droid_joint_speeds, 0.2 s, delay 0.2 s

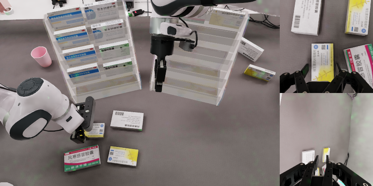R joints 22 36 24 -84 17 92 134, 349 -41 218, -64 8 -76, -76 1 65, 25. L joints -4 16 -33 -162 7 183 47, 272 246 16, 1 -20 -98, -100 -1 0, 79. Camera -23 2 799, 52 3 -86, 0 -100 -4

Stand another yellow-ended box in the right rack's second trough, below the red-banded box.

[0.00, 0.00, 0.00, 0.00, 0.00, 0.00, 0.00, 0.72, 0.00, 0.00, 0.00, -0.01, 0.00, 0.00, 0.00, 0.12]
